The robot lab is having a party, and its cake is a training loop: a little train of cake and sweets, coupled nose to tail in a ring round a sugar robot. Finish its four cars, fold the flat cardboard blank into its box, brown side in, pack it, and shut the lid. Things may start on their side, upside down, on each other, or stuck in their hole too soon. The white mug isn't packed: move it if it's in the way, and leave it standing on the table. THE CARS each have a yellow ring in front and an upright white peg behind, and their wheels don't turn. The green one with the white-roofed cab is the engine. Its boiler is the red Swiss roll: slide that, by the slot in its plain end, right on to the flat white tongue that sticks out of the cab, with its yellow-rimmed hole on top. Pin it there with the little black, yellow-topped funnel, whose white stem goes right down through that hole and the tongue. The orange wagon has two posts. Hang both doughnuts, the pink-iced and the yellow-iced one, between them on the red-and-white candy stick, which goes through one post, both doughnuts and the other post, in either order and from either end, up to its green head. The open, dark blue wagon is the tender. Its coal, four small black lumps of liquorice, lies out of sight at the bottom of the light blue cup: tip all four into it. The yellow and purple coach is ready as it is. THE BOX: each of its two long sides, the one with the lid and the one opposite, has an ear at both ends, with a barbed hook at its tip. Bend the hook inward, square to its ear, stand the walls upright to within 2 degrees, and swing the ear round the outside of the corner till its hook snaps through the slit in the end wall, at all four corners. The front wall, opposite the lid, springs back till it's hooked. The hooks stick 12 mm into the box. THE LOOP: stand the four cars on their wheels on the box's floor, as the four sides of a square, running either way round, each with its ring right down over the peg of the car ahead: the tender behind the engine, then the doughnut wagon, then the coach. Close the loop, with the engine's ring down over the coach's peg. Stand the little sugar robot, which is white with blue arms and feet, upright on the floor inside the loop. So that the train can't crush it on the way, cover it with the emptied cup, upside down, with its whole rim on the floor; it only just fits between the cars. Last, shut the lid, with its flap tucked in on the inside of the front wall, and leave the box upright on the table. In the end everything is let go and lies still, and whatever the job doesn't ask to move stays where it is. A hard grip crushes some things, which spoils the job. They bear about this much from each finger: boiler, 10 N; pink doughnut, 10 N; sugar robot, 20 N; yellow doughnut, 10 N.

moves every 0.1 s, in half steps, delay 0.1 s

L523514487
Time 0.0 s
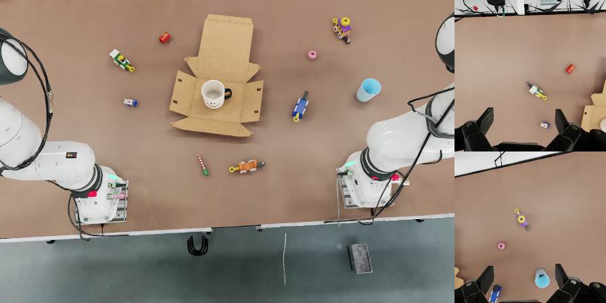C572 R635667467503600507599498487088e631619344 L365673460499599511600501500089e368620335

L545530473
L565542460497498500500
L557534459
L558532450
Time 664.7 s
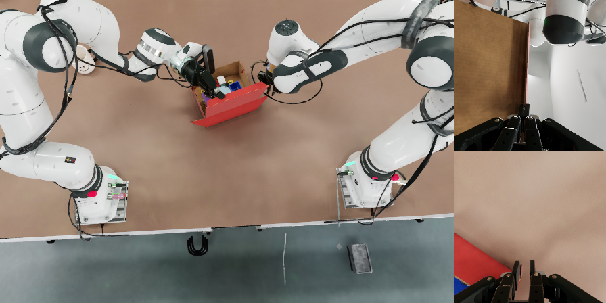C572 R541766396500600496586498450018e611621343 L493716363568487428495401513003e385638359

R487520510 L501510504
R487518510 L501510504
R489516509 L501510504
R491512507 L501510504
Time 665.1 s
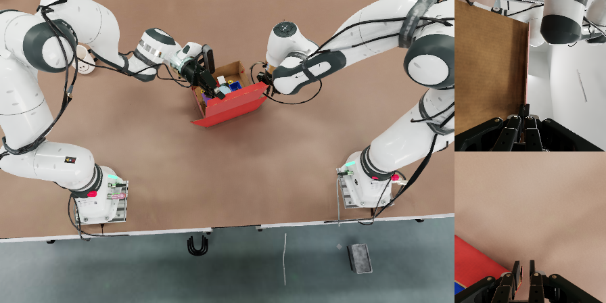C572 R541767397501600496587498450018e610622345 L493716363568487428495401513003e385638359

R494508505 L501510504
R498502504 L501510504
L501510504
R502494499 L501510504
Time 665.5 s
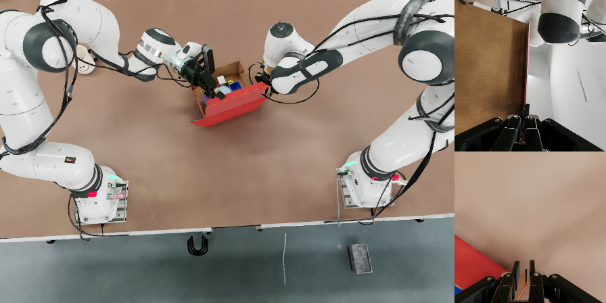C572 R539769398501600496587497451018e609623348 L493716363568487428495401513003e385638359

R503494498 L501510504
R503494498 L501510504
R503496498 L501510504
R503496498 L501510504
R503496498 L501510504
R503496498 L501510504
R504496499 L501510504
R504498499500500500481 L501510504
R504500499500500500481 L501510504
R504500499500500500482 L501510504
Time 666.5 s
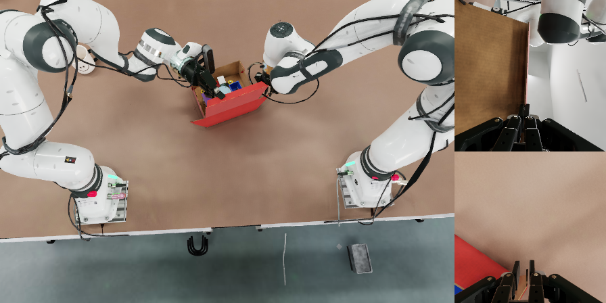C572 R539769398501600496587497451011e608624348 L493716363568487428495401513003e385638359

R504500499 L501510504
R502500499500492500500 L501510504
R498500501500482500500 L501510504
R497500502498472501496 L501510504
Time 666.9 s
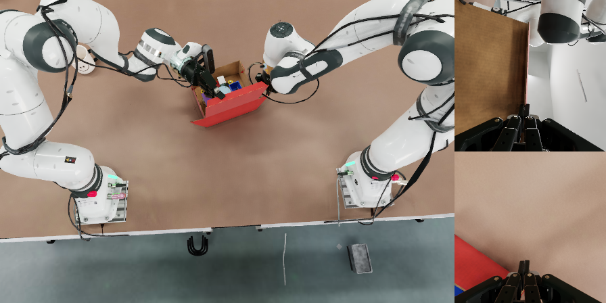C572 R539769398501600496588497452003e608624348 L493716363568487428495401513003e385638359

R495500504498466501496 L501510504
R495502506498466501496 L501510504
R493502508498464501496 L500510503
R490502510497460502496 L500510503
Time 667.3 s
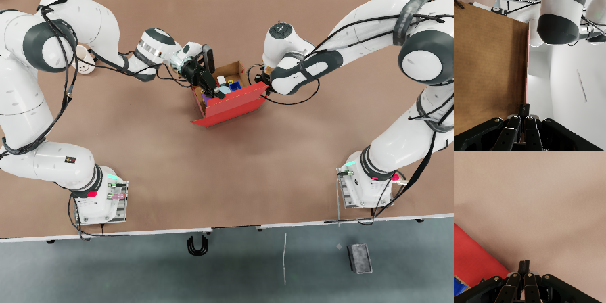C572 R539769398502600497593497465003e608624348 L493716363568487428495401513003e385638359

R487502513497454502496 L500510503
R485502517497452502496 L500510503
R482502519497450502496 L500510503
R482502519495450504496 L500510503
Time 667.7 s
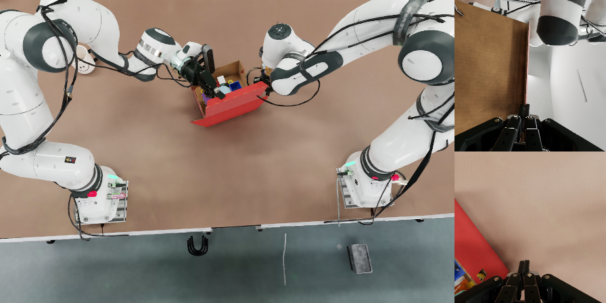C572 R538769397502600497598498482003e608624348 L493716363569487428495401513003e385638359

R480502520495450504496 L500510503
R479502519494450502496 L500510503
R479502519494450502496 L501510502
R478502517494450502496 L500510500
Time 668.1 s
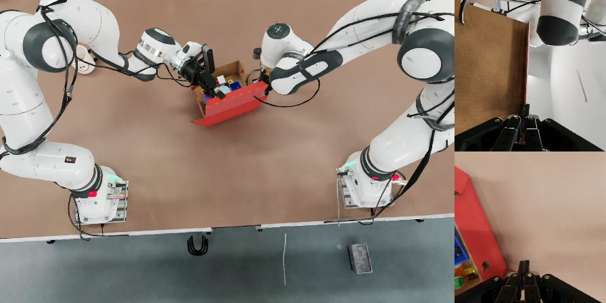C572 R537769398501600498600499506003e608624349 L493716364569487428495401513003e385638359

R477502516494450502496 L500510500
R477502516494448502496 L500510500
R475502514494448502496 L500510500
R477502513494450502496 L500510500
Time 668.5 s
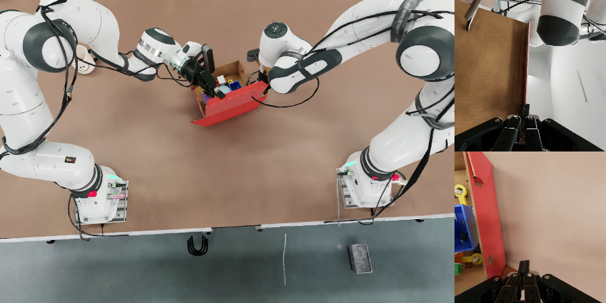C572 R535769399502600497594499533003e608625351 L493716364569487428495401513003e385638359

R477502513494450502496 L500510500
R476502511494450502496 L500510500
R476502511494450502496 L500510500
R475502510494450502496 L500510500
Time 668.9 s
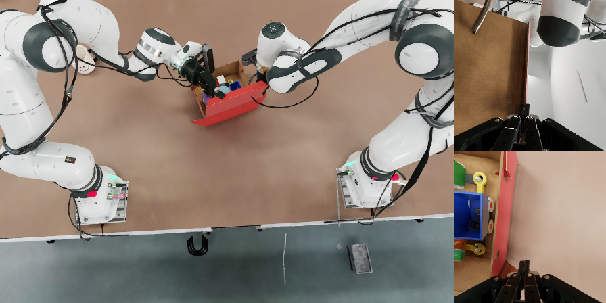C572 R534769399502600498584499555003e608626352 L493716364569487428495401512003e385638359

R475502510494450502496 L500510500
R476502508492448503496 L500510500
R475502507492448503496 L500510500
R475502507494450505496 L500510500
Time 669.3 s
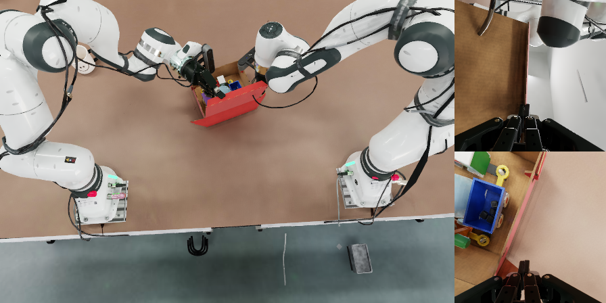C572 R533769399503600498568500574003e608626354 L493716364569487428495401512003e385638359

R475502507495454504496 L500510500
R475502507495458504496 L500510500
R475502507494462502496 L500510500
R476502506492464503496 L500510500
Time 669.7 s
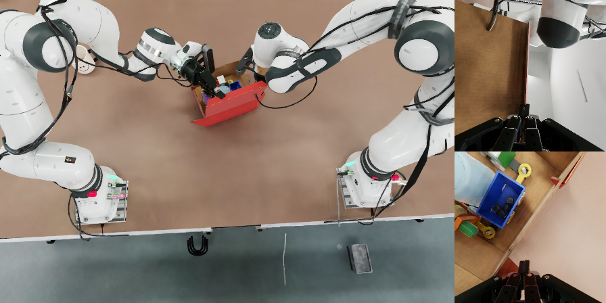C572 R531769399503600498550500586003e608627355 L493716364569487428495401512003e385638359

R478502504492466503496 L500510500
R481502502492466503496 L500510500
R483502501494466502496 L500510500
R487502500494474502496 L500510500
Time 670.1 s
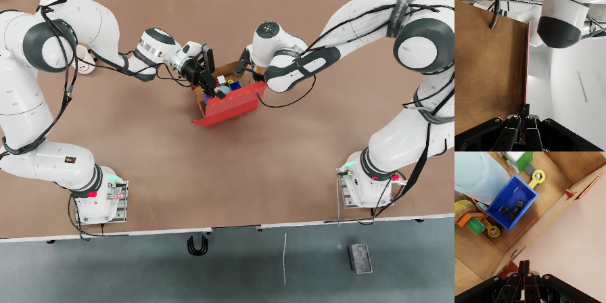C572 R530769399502600498537501593003e608627356 L493716364569487428495401513003e385638359

R489502499494482499496 L500510500
R492502499494488499496 L500510500
R494502499494490499496 L498510501
R494502499494490499496 L498510501
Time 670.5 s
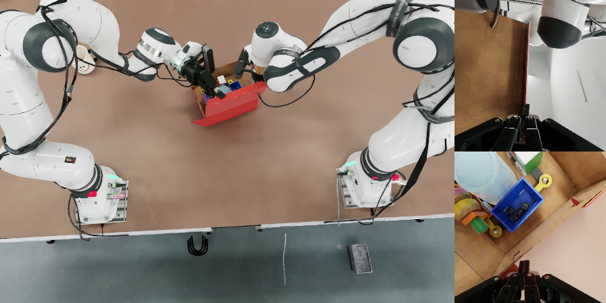C572 R529769399502600498532501595003e608628357 L493716364569487428495401513003e385638359

R494502499494492499496 L498510501
R494502499494494499496 L498510501
R494502499 L498510501
R494502499 L498510501
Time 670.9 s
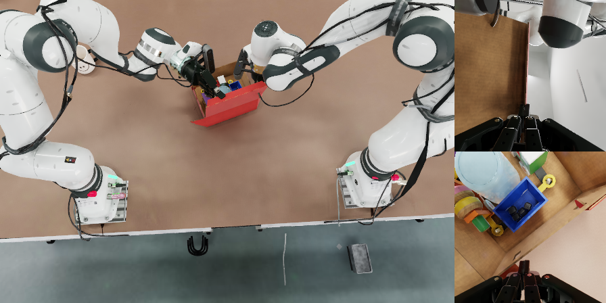C572 R529769399502600497528502596003e608628358 L493716364569487428495401513003e385638359

R494502499 L498510501
R496502501 L500510500
R496502501 L500510500
R496502501 L500510500
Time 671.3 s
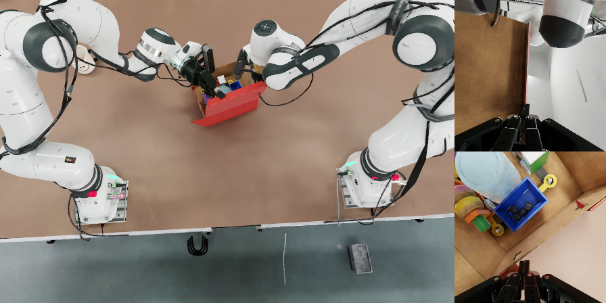C572 R529769399503600496527503596003e609629358 L493716364569487428495401513003e385638359

R496502501 L500510500
R497502500 L500510500
L500510500
L500510500
L500510500
L500510500
L500510500
L500510500
L500510500
R499502498500502503514 L500510500
R499502498500502503508 L500510500
R499502498500502503508 L500510500
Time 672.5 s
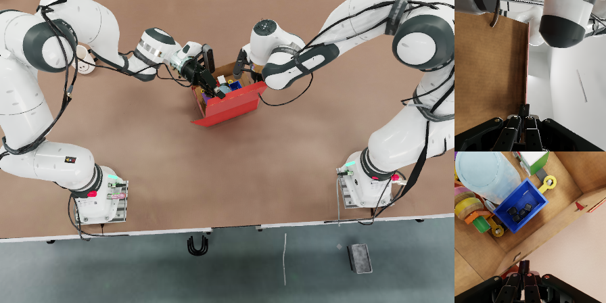C572 R528769400502600496527504596008e609629359 L493716364569487428495401513003e385638359

R503502498 L500510500
R503500498 L500510500
R505498496 L500510500
R505498496 L500510500
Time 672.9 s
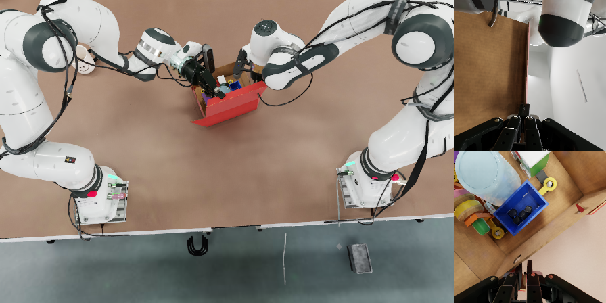C572 R528770400501600495528504596011e609629359 L493716364569487428495401513003e385638359

R503498498 L500510500
R503498498 L500510500
R504498499 L500510500
R504496499 L500510500
R504496499 L500510500
R503496500 L500510500
R503486500 L500510500
R502476503 L500510500
R502466503 L500510500
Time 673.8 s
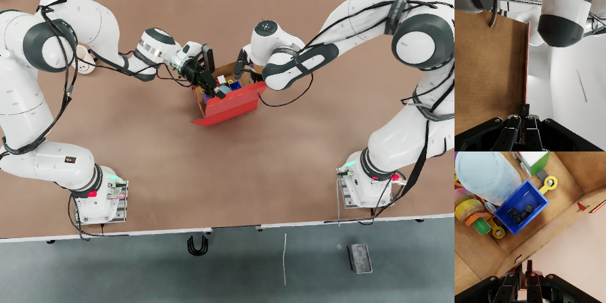C572 R528770399501600495529505596011e609629359 L493716364569487428495401513003e385638359

R502456503 L500510500
R503440500 L500510500
R504428499502494496500 L500510500
R505440496502494496500 L500510500
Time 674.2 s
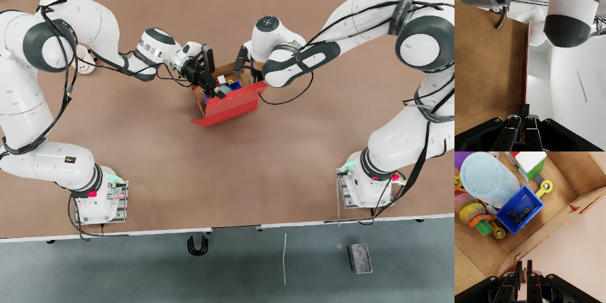C572 R527766400500600495530505595011e610627357 L493716364569487428495401513003e385638359

R506456498502494496500 L500510500
R523466500499502496500 L500510500
R542472503499510496500 L500510500
R555474506499516496500 L500510500
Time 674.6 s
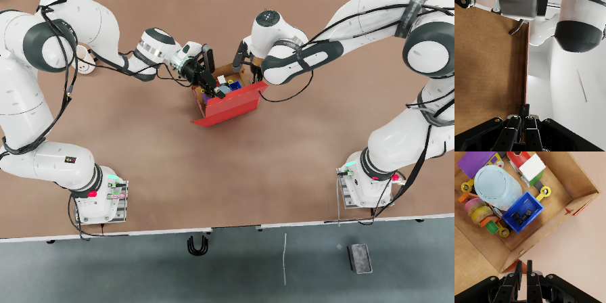C572 R527760400499600496532504595011e611624352 L493716364569487428495401513003e385638359

R559472505501518494500 L500510500
R557474501501520494500 L500510500
R552474498504522495500 L500510500
R548478496504526495500 L500510500
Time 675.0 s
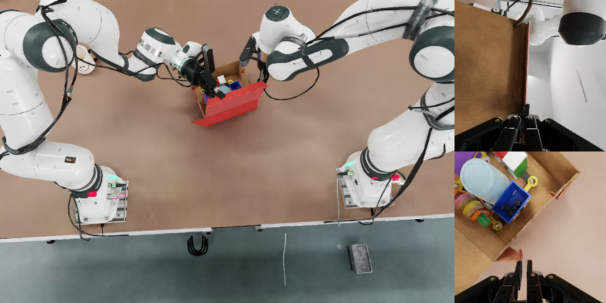C572 R534757401499600495541505591011e613622348 L493716364569487428495401513003e385638359

R542480495504530495500 L500510500
R536482495504532495500 L500510500
R532484495503532498500 L500510500
R525486496503532498500 L500510500
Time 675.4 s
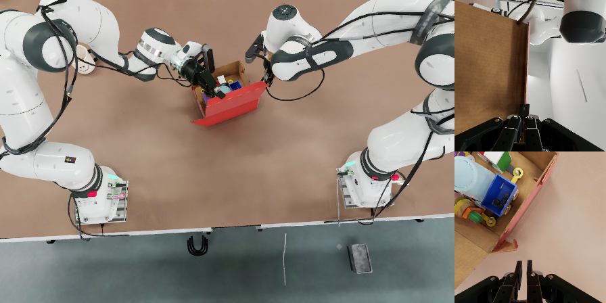C572 R539756401500600495555504584011e614620343 L493716364569487428495401513003e385638359

R520486497505534496500 L500510500
R512488496505536496500 L500510500
R502490493504536499500 L500510500
R495492491504534499500 L500510500
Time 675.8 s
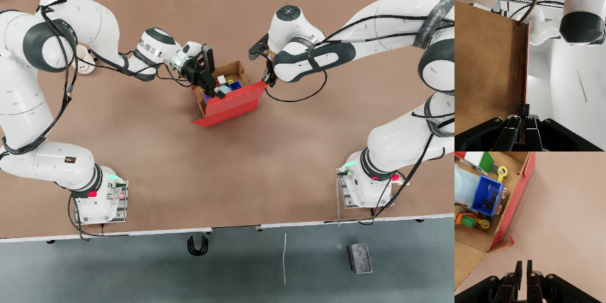C572 R541755400500600496569503573011e615619340 L493716364569487428495401513003e384638359

R489494489504532499500 L500510500
R482494483504530499500 L500510500
R477496483504528499500 L500510500
R471498482503526498500 L500510500
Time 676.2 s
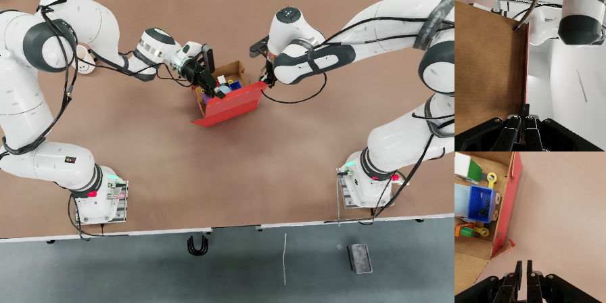C572 R540755399499600497580503560011e615619339 L493716364569487428495401513003e384638359

R469500483503526498500 L500510500
R467502487503522498500 L500510500
R465504491503518498500 L500510500
R465508494503516498500 L500510500
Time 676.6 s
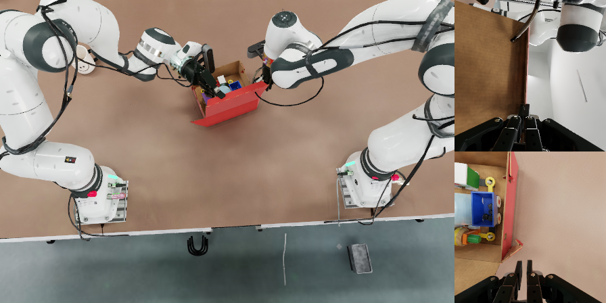C572 R536755395499600497588502547011e614619338 L493716364569487428495401513003e384638359

R463510498505514496500 L500510500
R467512503503510498500 L500510500
R467514503502506499500 L500510500
R468516507502504499500 L500510500
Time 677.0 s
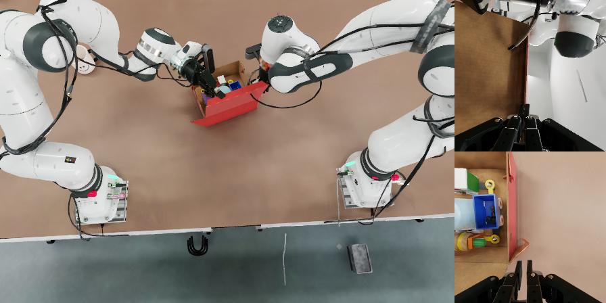C572 R533756393499600499592501540011e613619338 L493716364569487428495401513003e384638359

R468518507500504497500 L500510500
R468518507 L500510500
R465518507500504497500 L500510500
R472516509 L500510500
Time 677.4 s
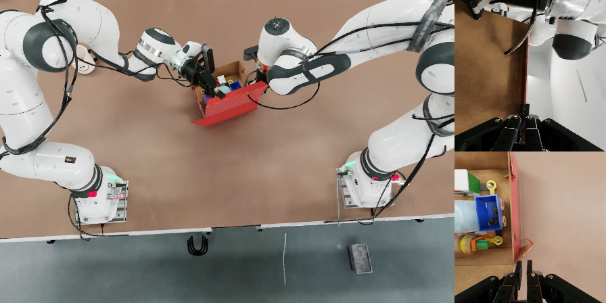C572 R531757392499600499593502536011e612620340 L493716364569487428495401513003e384638359

R477512513 L500510500
R483510513 L500510500
R485508517 L500510500
R487508515 L500510500
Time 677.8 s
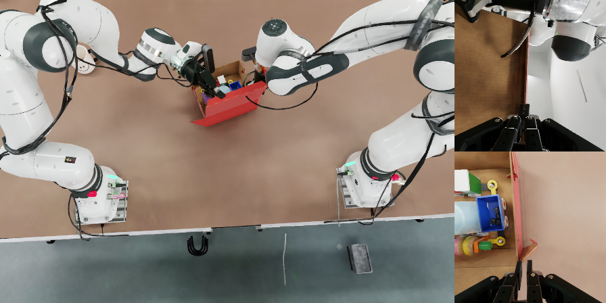C572 R530758392499600498594502534011e612621342 L493716364569487428495401513003e384638359

R485508514 L500510500
R486508511 L500510500
R489506506 L500510500
R495504504 L500510500
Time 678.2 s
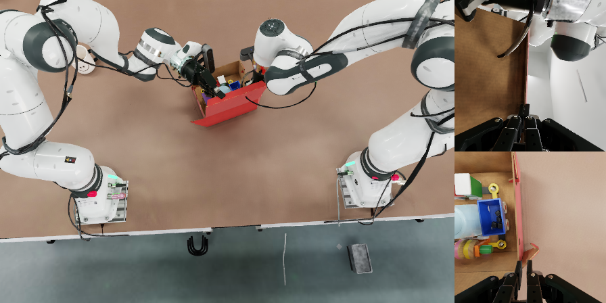C572 R528758393499600500594501535011e611621344 L493716364569487428495401513003e384638359

L500510500
R506496501 L500510500
R506494498 L500510500
R506494498 L500510500
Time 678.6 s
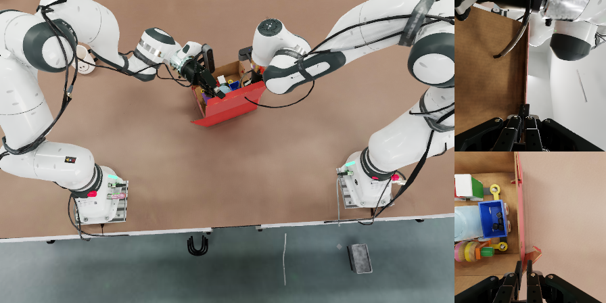C572 R527759394499600499593501536011e610622346 L493716364569487429495401513003e384638359

R506494498 L500510500
R504496499 L500510500
R504496499 L500510500
R504494499 L500510500
R504494499 L500510500
R503498500503500500540 L500510500
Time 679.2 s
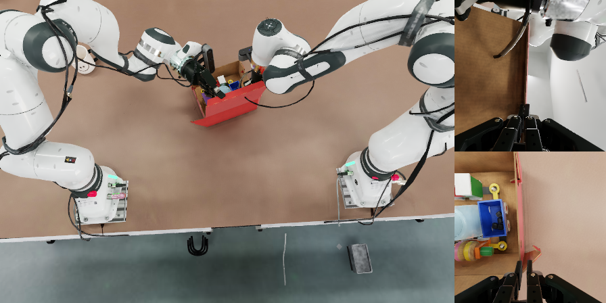C572 R527759394500600499593501536011e610622346 L493716364569487429495401513003e384638359

R503500500503500500540 L500510500
R502500499502500499540 L500510500
R502500499500500500540 L500510500
R502500499500500500535 L500510500
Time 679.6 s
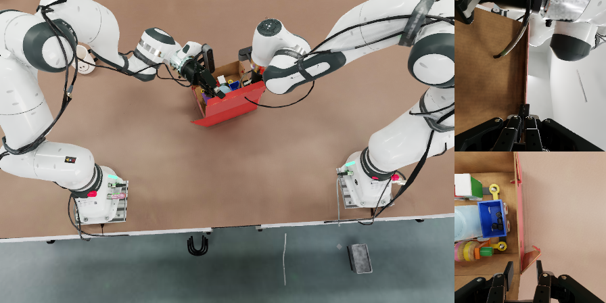C572 R527759394500600499593500536037e610622346 L493716364569487429495401513003e384638359

R503500500500500500522 L500510500
R503516500500500500510 L500510500
R503528500 L500510500
R502538499 L500510500
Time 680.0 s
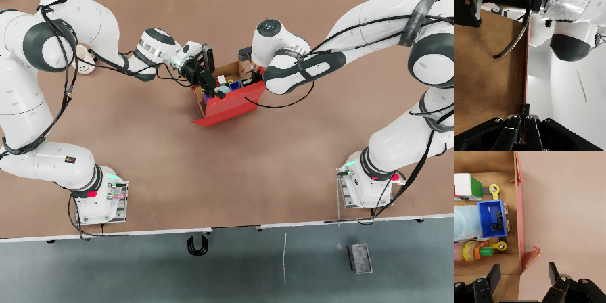C572 R528759394500600499593500536072e610622346 L493716364569487429495401513003e384638359

R499544496 L500510500
R495546496 L500510500
R490546497 L500510500
R489538499498500507500 L500510500
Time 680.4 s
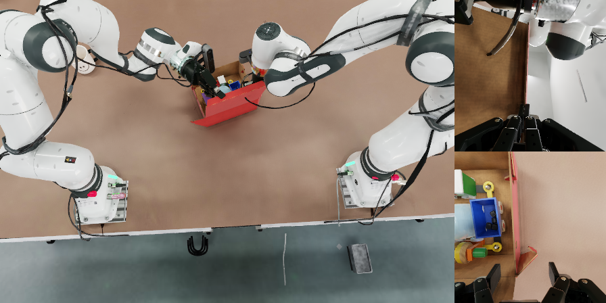C572 R529762394502600501593498536072e610623347 L493716364569487429495401513003e384638359

R489536499498500507500 L500510500
R490536497 L500510500
R490538497 L500510500
R489534496 L500510500
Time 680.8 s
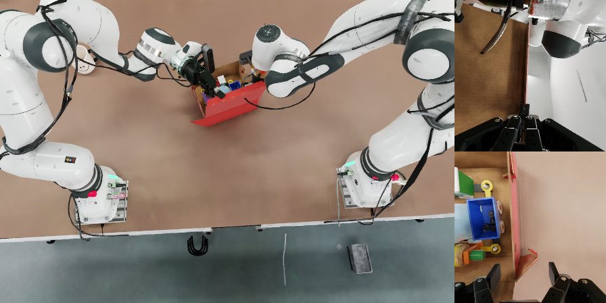C572 R529765394502600500593498536072e609624349 L493716364569487429495401513003e384638359

R489530496 L499510498
R489526496 L499510498
R490522497 L499510498
R493518498 L499510498
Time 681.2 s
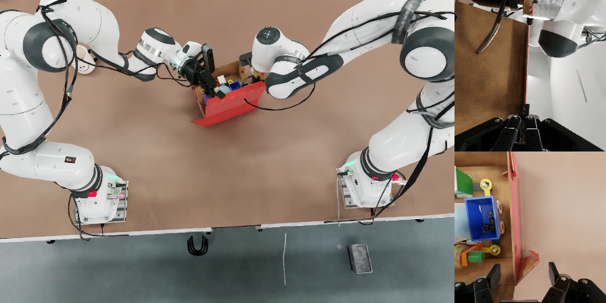C572 R529766394501600500593499536072e609625350 L493716364569487429495401513003e384638359

R496512498 L499510498
R497506500 L499510498
L499510498
L499510498
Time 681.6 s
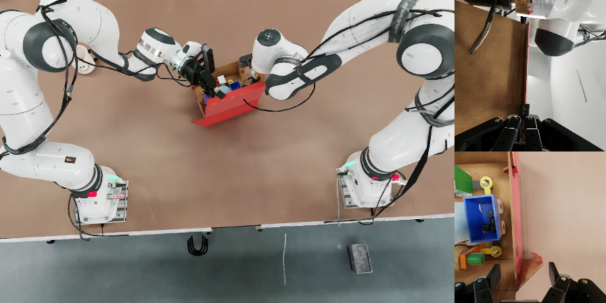C572 R528769393499600499593501536072e608626352 L493716364569487429495401513003e384638359

R498496501 L499510498
R498496501 L499510498
R498496501 L499510498
R500496503 L499510498
R500496503 L499510498
R500496503 L499510498
R501496502 L499510498
R501496502 L499510498
L499510498
R497498500502500499460 L499510498
R490498497502500499460 L499510498
R486498495500500497460 L499510498
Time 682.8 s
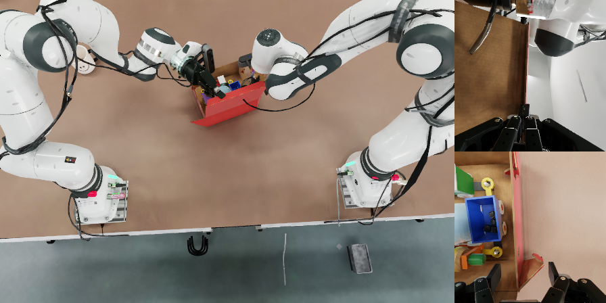C572 R527769394499600500593501536072e608626352 L493716364569487429495401513003e384638359

R489500496499500498460 L499510498
R490500500499500498460 L499510498
R492502503499500498468 L499510498
R494502505499500498479 L499510498
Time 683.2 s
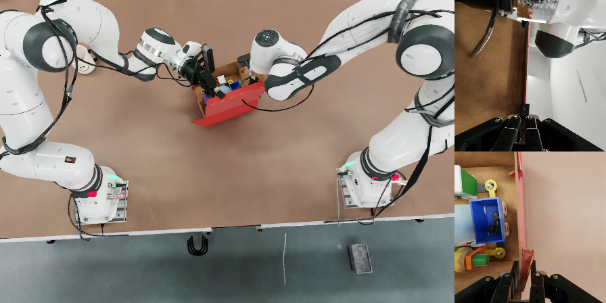C572 R526768394499600501593501536013e607626352 L493716364569487429495401513003e384638359

R496504505498500497493 L498510497
R496504505496500498494 L499510496
R496504505496500498494 L499510496
R496504505 L499510496
R496504505 L499510496
R496504505 L499510496
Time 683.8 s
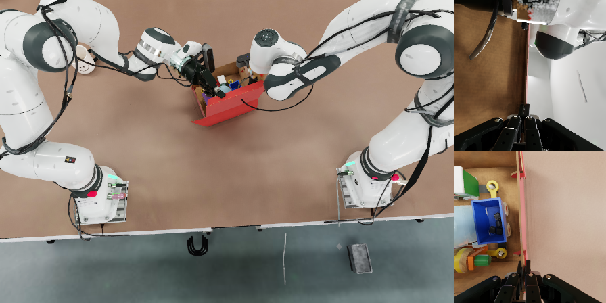C572 R526768394499600501593501536006e607626352 L494716364569487429494401513003e384638359

R496504505 L499510496
R497504502 L498510494
R497504502 L498510494
R498504501 L498510494
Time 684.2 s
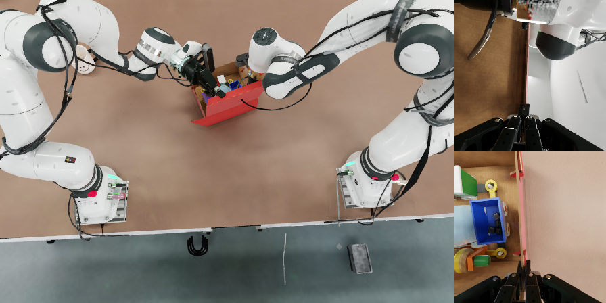C572 R525768394500600500594500535006e607626353 L494716365569487429494401512003e384638359

R497504500 L498510494
L498510494
L498510494
L498510494
L498510494
L498510494
L498510494
L498510494
L498510494502500499517
L498510494502500499517
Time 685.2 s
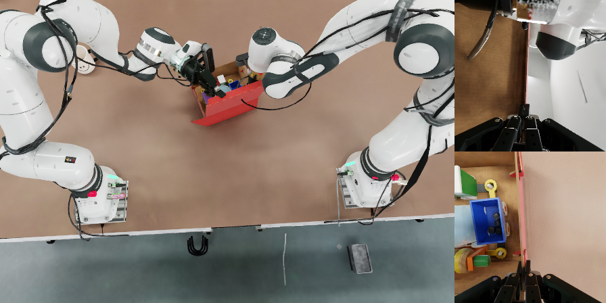C572 R525768394500600500594500535006e607627353 L494716365569487429494401512003e384638359

L498510494502500499517
L495498486
R499504498 L496492485
R499502498 L496490485
